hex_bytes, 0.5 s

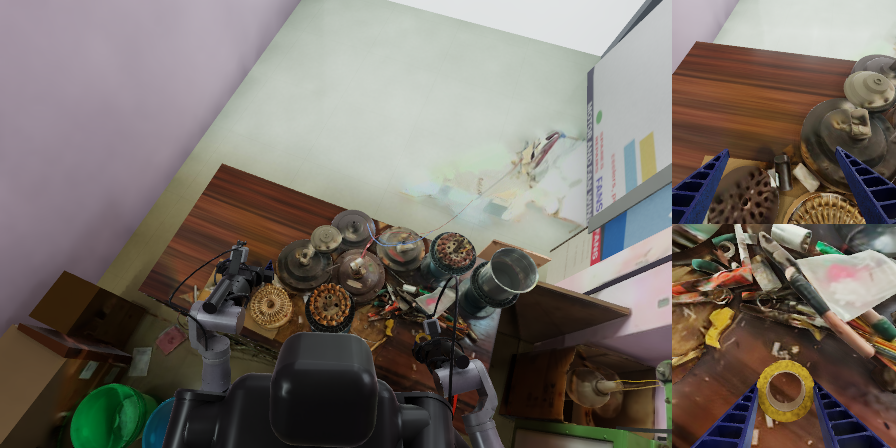R 308 1207 164, -9 87 49, 98 0 19, 51. L -240 1057 389, 14 59 80, 98 1 -18, 103. Camera 1267, 2 90 44, 100 -2 0

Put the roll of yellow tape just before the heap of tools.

80A85F8DA7C47F085CE6B800800800800800800000
